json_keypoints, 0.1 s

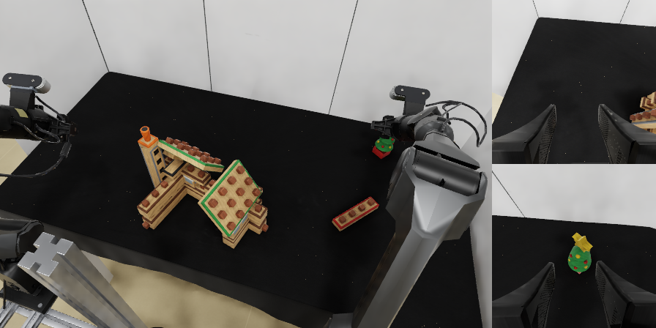R 563 -354 136, 70 11 -71, 15 -99 -1, 47. L 232 353 226, 65 12 -75, 18 -98 0, 49. Camera -133 -193 736, 60 20 -77, 32 -95 0
{"right": {"points": [479.6, -367.0, 221.4, 558.3, -321.2, 136.5, 568.0, -387.3, 136.1]}, "left": {"points": [153.1, 338.6, 315.2, 237.9, 319.2, 225.7, 225.4, 386.9, 225.7]}}

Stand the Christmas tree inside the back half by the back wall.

{"right": {"points": [486.3, -370.7, 211.2, 565.5, -325.8, 126.1, 574.3, -392.5, 125.8]}, "left": {"points": [153.2, 338.7, 315.3, 237.9, 319.3, 225.8, 225.5, 387.1, 225.8]}}
